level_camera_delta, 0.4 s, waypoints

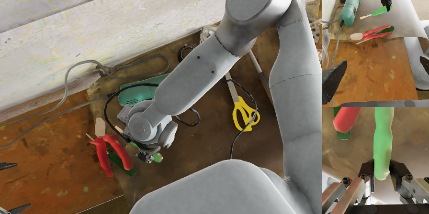R -20 1224 126, 6 99 -14, 55 9 83, 23. L -335 1102 42, 72 63 30, 39 0 -92, 100. Camera 1292, 0 98 21, 100 0 0

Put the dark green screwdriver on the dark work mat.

R507510492501536494477 L500500500500500500501
